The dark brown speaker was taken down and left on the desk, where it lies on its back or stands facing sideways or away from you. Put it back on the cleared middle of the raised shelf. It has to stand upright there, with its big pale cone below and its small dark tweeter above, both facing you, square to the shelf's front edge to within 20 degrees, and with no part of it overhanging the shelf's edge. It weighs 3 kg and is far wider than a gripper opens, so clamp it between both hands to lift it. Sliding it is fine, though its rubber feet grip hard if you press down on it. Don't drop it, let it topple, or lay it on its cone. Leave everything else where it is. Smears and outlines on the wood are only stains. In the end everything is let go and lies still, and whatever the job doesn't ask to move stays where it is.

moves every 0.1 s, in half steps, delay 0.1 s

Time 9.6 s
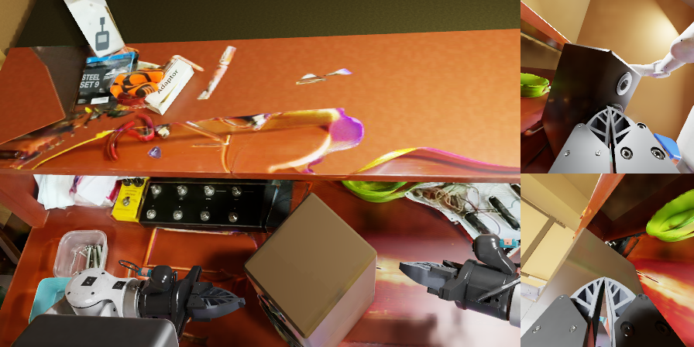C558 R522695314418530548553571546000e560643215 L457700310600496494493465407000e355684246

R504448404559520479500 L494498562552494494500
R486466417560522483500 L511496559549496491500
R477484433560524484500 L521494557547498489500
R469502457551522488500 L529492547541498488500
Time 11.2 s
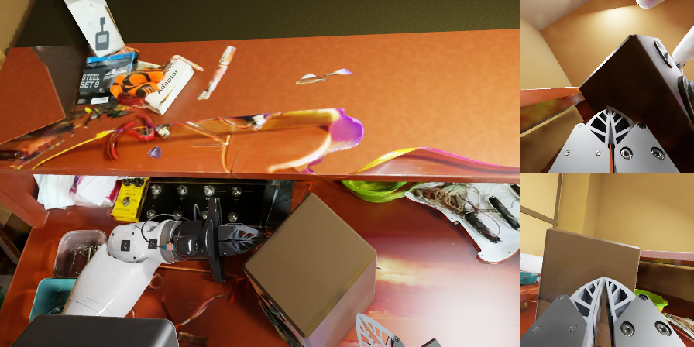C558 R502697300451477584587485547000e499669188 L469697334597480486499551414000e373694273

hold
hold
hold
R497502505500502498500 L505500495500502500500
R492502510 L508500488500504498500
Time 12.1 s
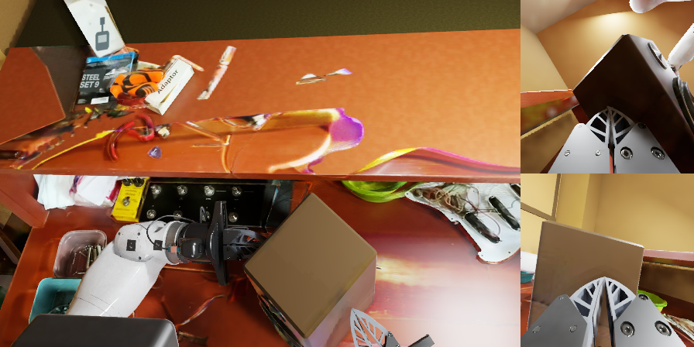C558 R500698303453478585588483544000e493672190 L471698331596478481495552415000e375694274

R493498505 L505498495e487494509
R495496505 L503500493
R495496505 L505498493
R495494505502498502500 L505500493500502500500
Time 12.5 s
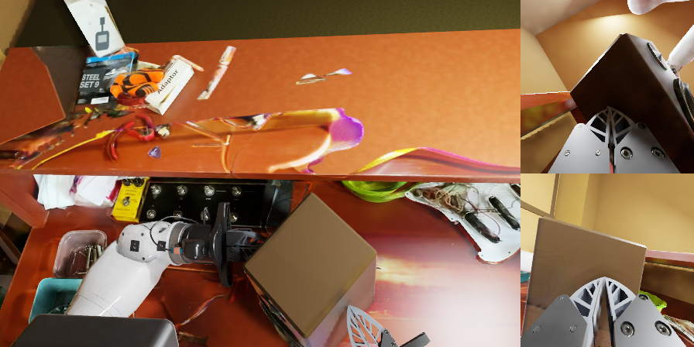C558 R500698304454479586588482543000e490672191 L472697330595477480495552415000e374693275

R493492505 L504500491
R491492506e485508509 L506500491
R491492506e485508509 L506500491
R491492506 L504500491e497498505
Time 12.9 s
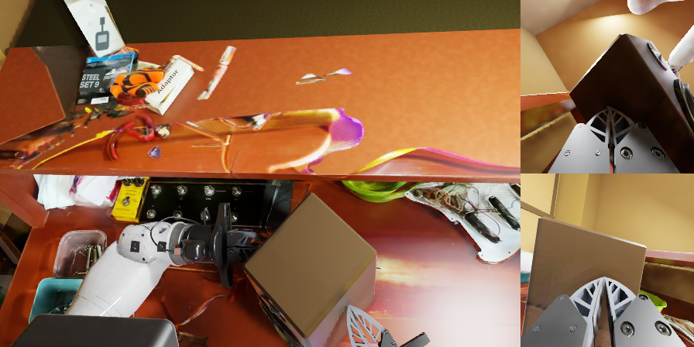C558 R500698304454478586589483543000e489673191 L473697330595477480495552415000e374693275

R491492506 L504500491e497498507
R491492506 L504500491
R491492506 L506500491
R491492506 L504500491
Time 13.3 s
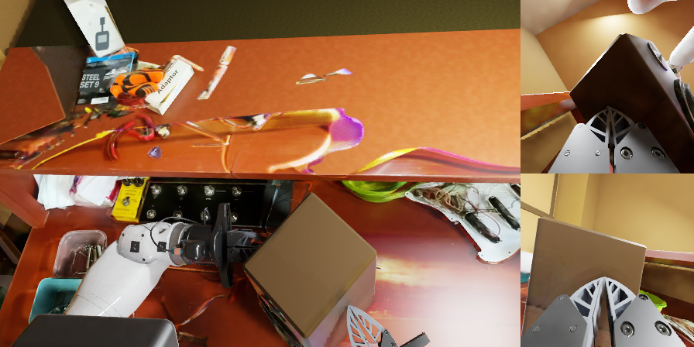C558 R500698304454478586589483543000e489673192 L473697330595478481495552415000e373693275

R491492506 L504500491
R491492506 L504500491
R489490506 L506498489502504498500
R489488506504496499500 L508496486
R487486505506496499500 L512494486
R487484505506496501500 L513492483500506498500
R485482505506496501500 L513490481502506498500
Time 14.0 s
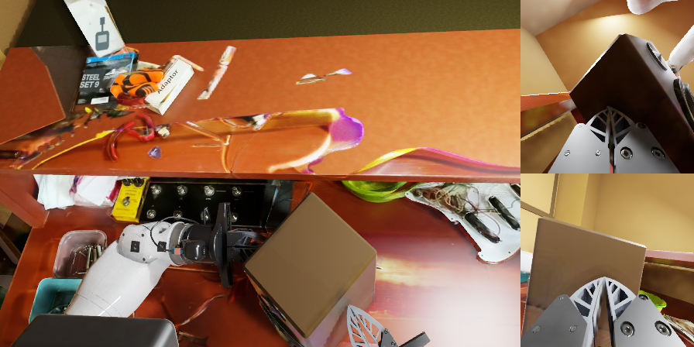C558 R500698304454479586589482543000e489673192 L473697330595477480495552415000e373693276

R485482507506496501500 L515488481501506496500
R483480507508496500500 L516486479501506496500
R483478507508496500500 L516484479501506496500
R483476505508496500500 L516482477501508496500
R481472506508496500500 L516478475501510494500
R482464501509496502500 L517472470500510492500
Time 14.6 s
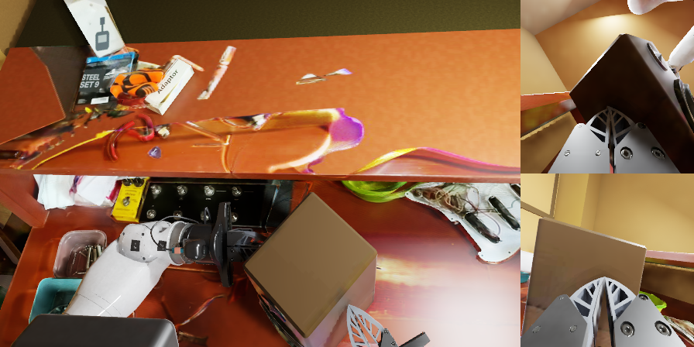C558 R500698304454478586589482543000e488673191 L473697330595477479494552415000e373693276

R482458499509496502500 L516466468499508492500
R500500500500500500500 L500500500500500500500
R500500500500500500500 L500500500500500500500
R499504506 L500502502
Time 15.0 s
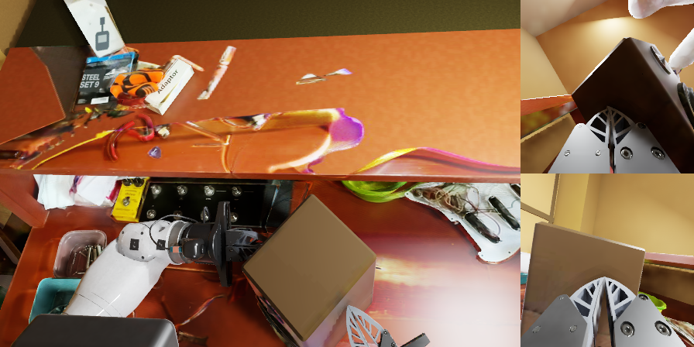C558 R500697304454478586589482543000e488672191 L472695330595476479494551414000e373693276

R497502505
R498504502 L502508502
L502508502
L502504500
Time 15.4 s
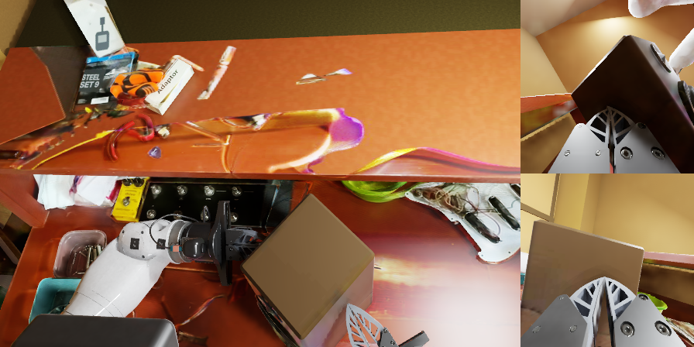C558 R499697304454477586589482543000e488673192 L472696330595477479494552415000e373693276

hold
hold
R495498497
R493496495502498502500 L500498500504500499500
R493496497 L502498498
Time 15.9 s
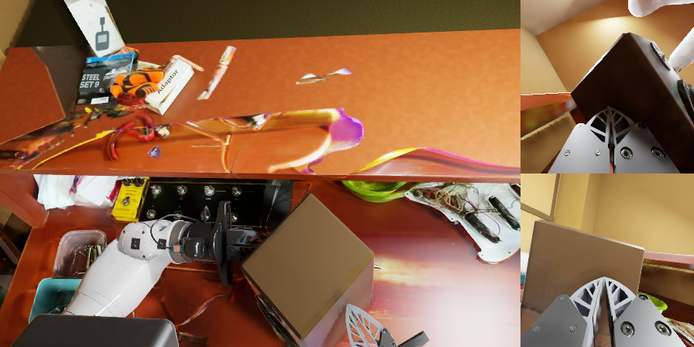C558 R499697304454477586589482543000e488673192 L472697331595477479494552415000e374693277

R494496499503498504500 L504498497504502497500
R492496500 L503498495
R492496501 L505498493
R490496502 L506498491502504500500
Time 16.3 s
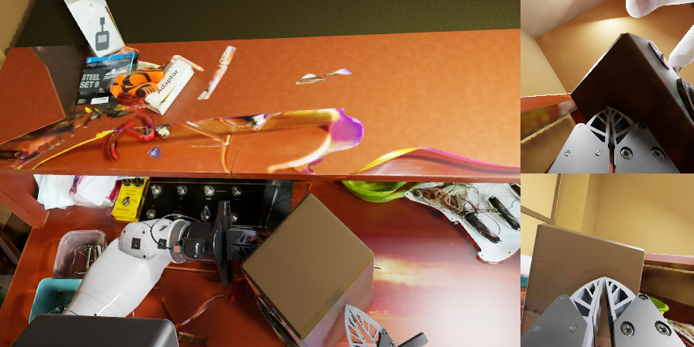C558 R499697304454475585589483543000e489673192 L472697331595476478494553415000e374693277

R490494502 L508496488e493496507
R490494502 L508496488e493496507
R490494502 L508498488
R490494502 L506498489
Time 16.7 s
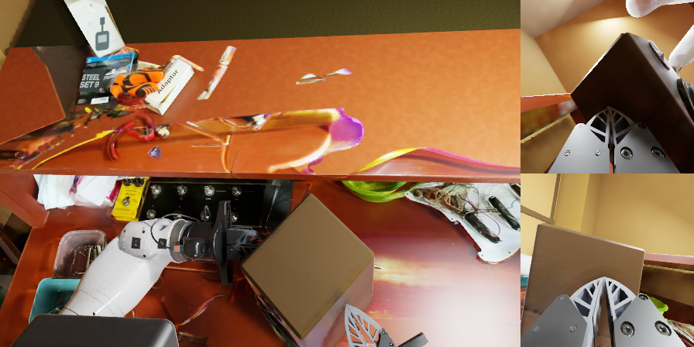C558 R499697304454475585589483543000e488673192 L472697331595476478494553416000e373692278

R490494502 L506496489
R490494502 L508496488
R490494502 L508498488
R490494502 L506498489
R490494502 L506496489
R488492502504496499500 L508494486
R489490504 L509492484502504498500
R487486505504496499500 L511490484501506496500
R487484507504496501500 L511488482503506495500
R485482507506496501500 L513486481503506495500
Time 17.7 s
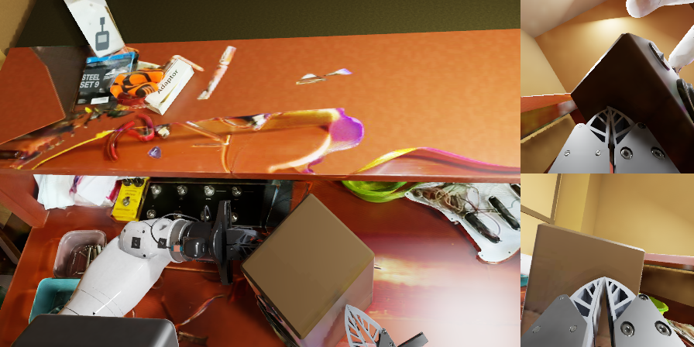C558 R499697304454475585589483543000e488673192 L472697331595476478494553415000e373692278

R485480507506496501500 L515484481503506495500
R485478507508496500500 L514482479503508493500
R483474507508498500500 L514480479503508493500
R483466507509498502500 L515472481503508493500
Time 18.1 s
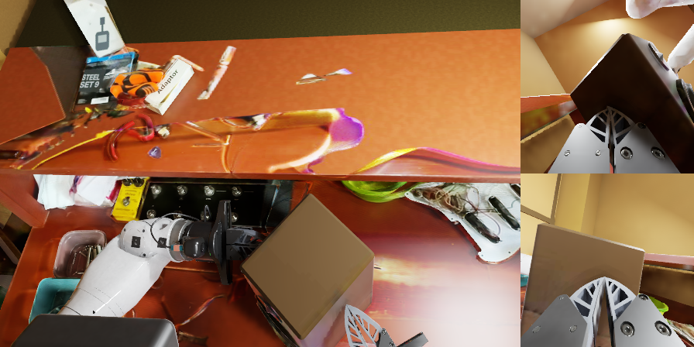C558 R499696304454475585589483543000e488673192 L472696330594476477493553415000e373692278

R485460507509496502500 L516464479500508492500
R485460507509496502500 L516464479500508492500
R500500500500500500500 L500500500500500500500
R500500500 L500500500500500500500
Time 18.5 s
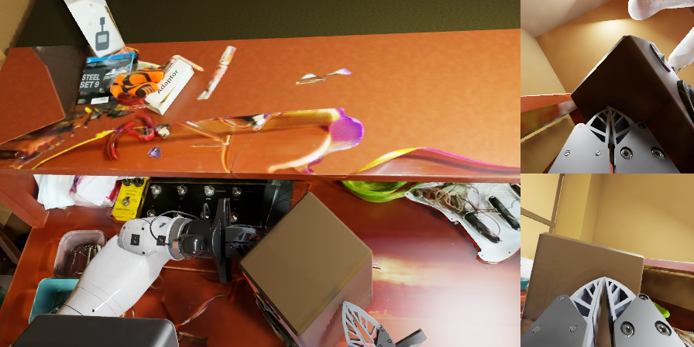C558 R498693304454473585589483542000e488672191 L472695331594475477493551415000e373692279

R498496500 L502514500
R500496498 L500514500
R500496498 L500508500
R499496496
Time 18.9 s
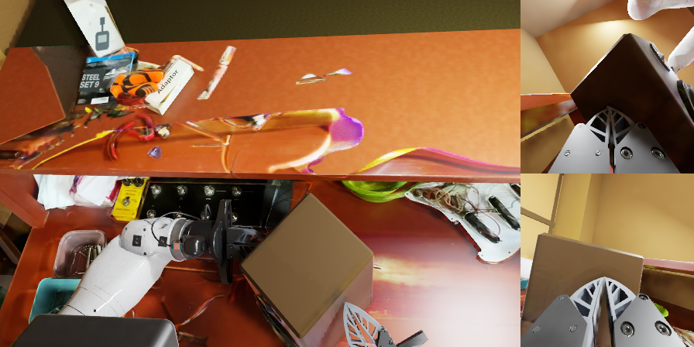C558 R499693304454473585589482542000e488672191 L472697331594475477493551414000e373692279

R500496498
hold
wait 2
R502498498498500498500 L496498503498500502500
R503500495496498499500 L494494503495498505500
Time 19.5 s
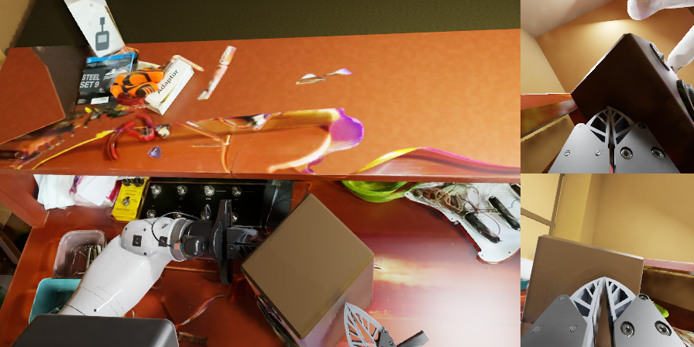C558 R499693303454473585589482543000e488672191 L472697331594475477492551414000e373692279

R507504493489498496500 L493488503490496512500
R509506492484498493500 L490484502485496517500
R505504495487498494500 L492486500488498514500
R504502499491498496500 L495490497494498511500
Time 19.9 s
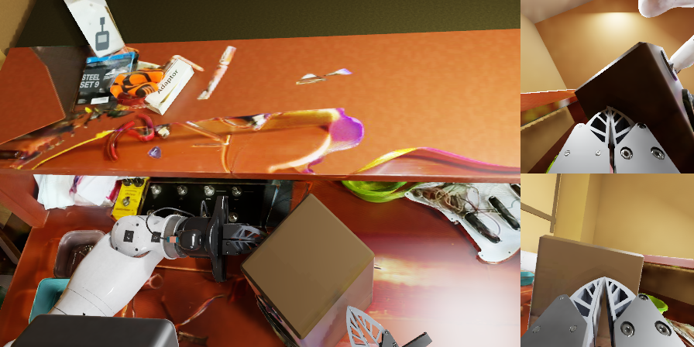C558 R499694302452480586588483545000e489670189 L471694332596482481490543410000e369691277

R502500500 L498496498497500505500
hold
hold
hold
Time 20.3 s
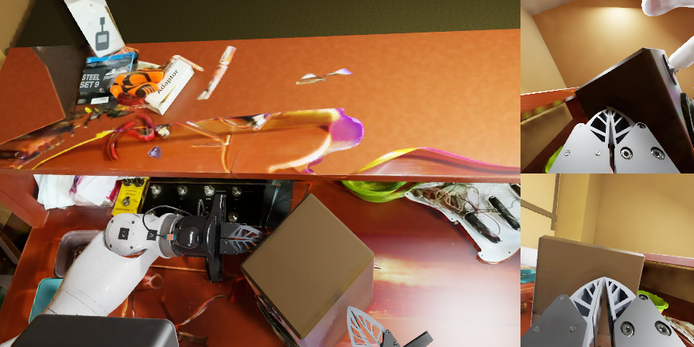C558 R500694302451483586587483546000e490669188 L471693332597485481489541410000e367690277

hold
Re522488488
Re547476481
R496502499
R496500499
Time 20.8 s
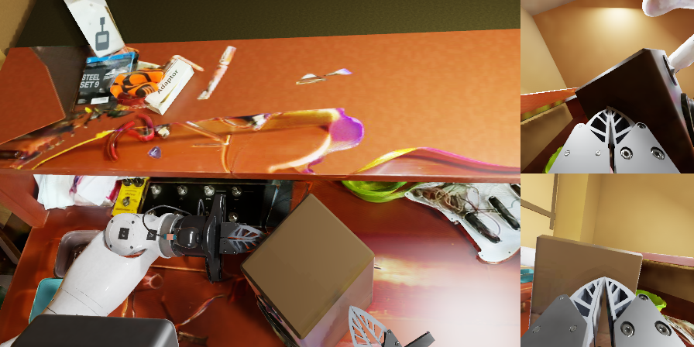C558 R500694302451484586587483546000e494667186 L471693332597485481489541410000e367690277

hold
hold
hold
hold
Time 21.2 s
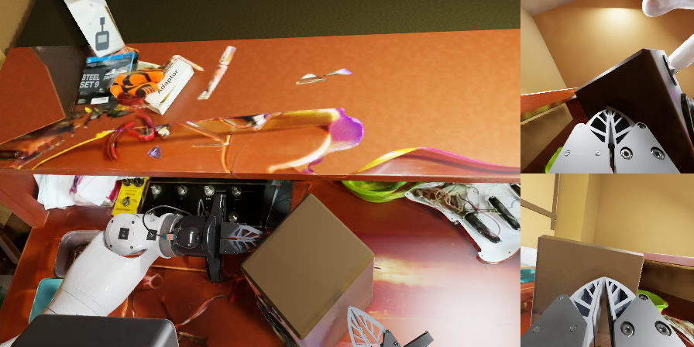C558 R500694302451484586587483546000e495666186 L471693332597485481489541410000e367690277

hold
hold
hold
hold
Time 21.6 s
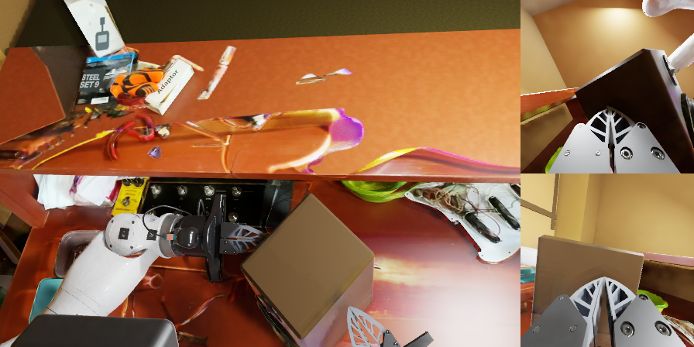C558 R500694302451484586587483546000e495666186 L471693332597485481489541410000e367690277

R498500502 L502500498
R497500505500500498500 L501500496
R495500507501500494500 L503500493498498502500
R496500509501500494500 L505502493
R497496507 L504504491
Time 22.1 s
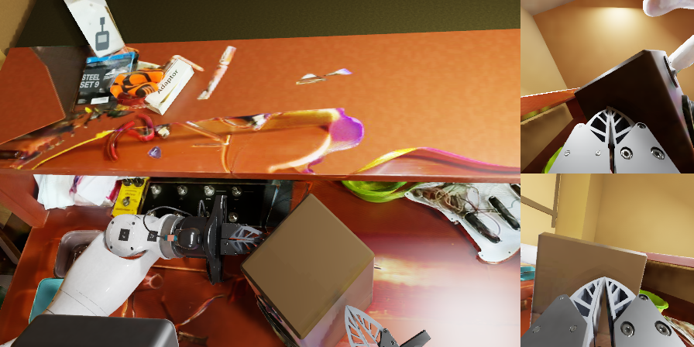C558 R499694303450485586586481547000e495666186 L472693331597485482489541409000e367690276

R497496505 L502502491498502500500
R497496505 L504502491
R495496505502500500500 L506500489500504500500
R495492505 L508498486
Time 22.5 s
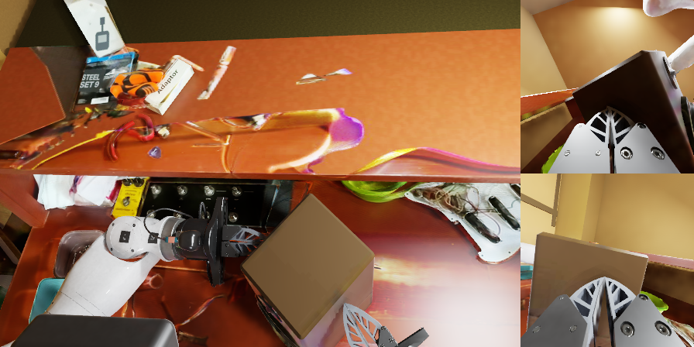C558 R498694303450486586586480546000e495667186 L472693330597485482489540409000e367690276

R493490505504498501500 L509496484502504498500
R493488505 L511494482
R491486508 L512494479502506498500
R494484509504498501500 L512492475500506498500
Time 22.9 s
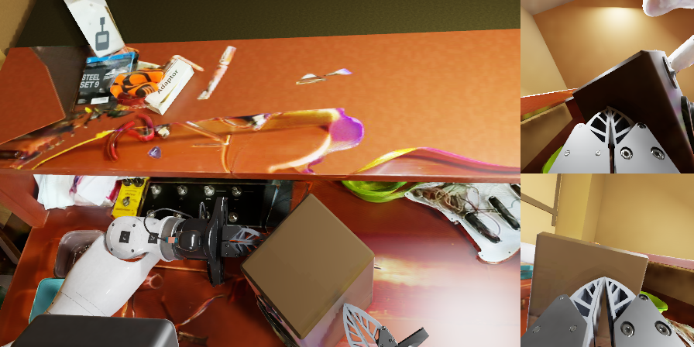C558 R498694303450486586586479546000e495667186 L472693330597485482489541409000e367690276

R494482511506496501500 L511492473499508496500
R496484513507492503500e513522514 L509492470499506494500
R497484515507488503500e523526516 L506492468499504492500
R499484516509486502500 L503492465497502493500
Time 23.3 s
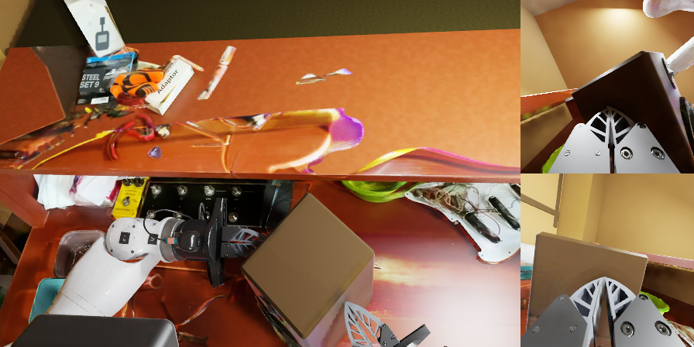C558 R499693304448485584585480549000e497668187 L472693330597483483490540409000e366690275

R499484516509484504500 L503492463497502493500
R499486516507484505500 L503492463496502491500
R497486515507484503500 L505494462496504489500
R497488515507484503500 L505494462496504489500
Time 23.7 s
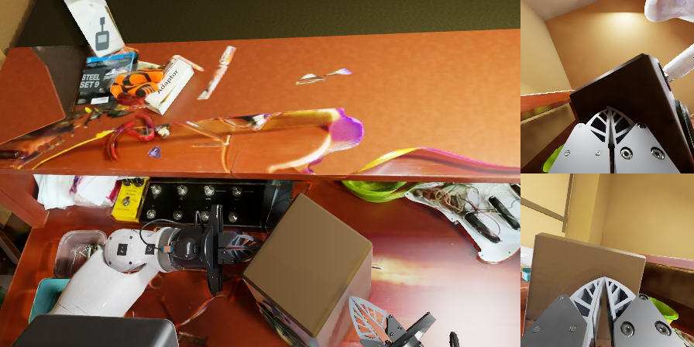C558 R501693306441482579581480556000e505672190 L470693328597478487495537407000e365691271

R495488515505484503500 L505494464496504489500
R494490513505488503500 L506494468496504491500
R492490510505490503500 L509494470497504493500
R489492506505492503500 L508496476499504496500
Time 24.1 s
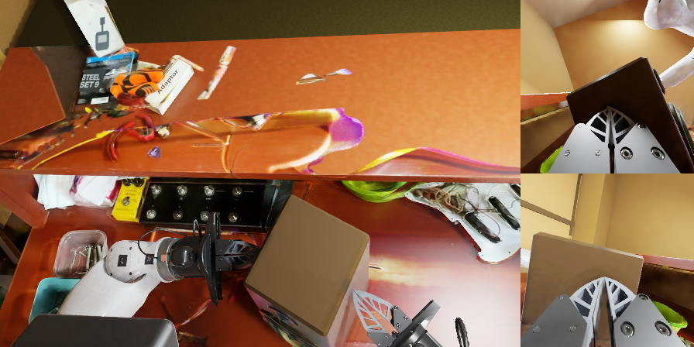C558 R502693308435480574576481562000e511675194 L469692326595472489499534406000e365691268

R488494502 L508496480
R488494502 L509496482502506500500
R488494502 L509496482502506500500
R488494502 L509496482502506500500
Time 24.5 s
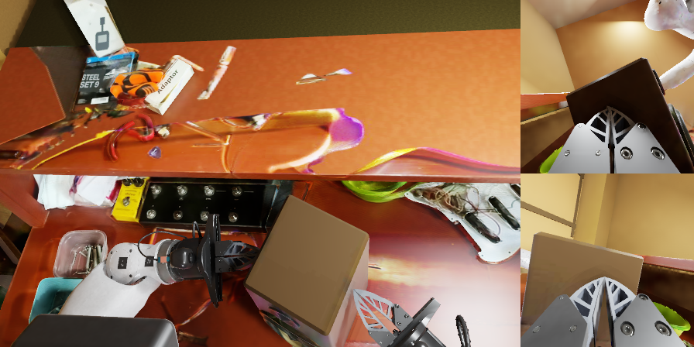C558 R502693308435480573576481562000e513676195 L469692326595472489499533406000e365691267

R488494502 L509496482
R488494502 L509496482
R488494502 L509496482
R488494502 L509496482
R488494502 L509496482
R486490503 L510494480502506498500
R484488501 L512492479502506498500
R484486501504498499500 L512490479501506496500
R482484501506496501500 L514488479501508496500
R480482502506496501500 L514486479501508496500
R480482502508496500500 L516484479503508495500
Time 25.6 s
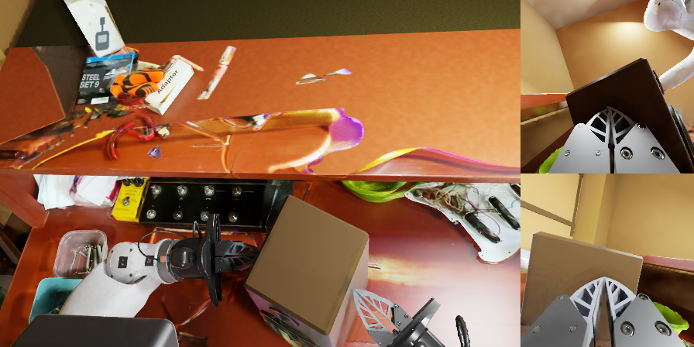C558 R502693309435480574576480562000e512676194 L469692326595472489499533406000e366692267

R480478502509496502500 L516480479501508496500
R480474500507496503500e504496497 L516478479501508494500
R478466500507498505500e503494495 L516470477500508492500
R478460500509496504500 L516462479502508491500
